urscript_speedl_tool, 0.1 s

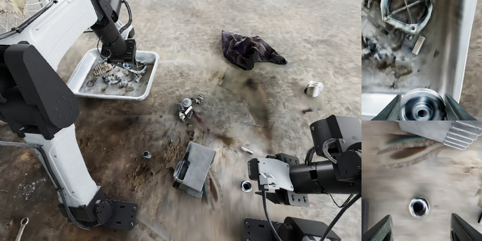R 176 452 51, -50 87 5, 8 -2 100, 54. L -211 422 444, 1 97 22, 100 0 -7, 39. Camera 562, -5 89 45, 100 5 0

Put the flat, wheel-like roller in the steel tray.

speedl(in_tool([0.000, 0.000, 0.000, 0.00, 0.00, 0.00]), a=5) # right
rq_move(115) # right
speedl(in_tool([-0.046, -0.060, 0.103, -0.03, 0.01, 0.15]), a=5) # left
rq_move(181) # left
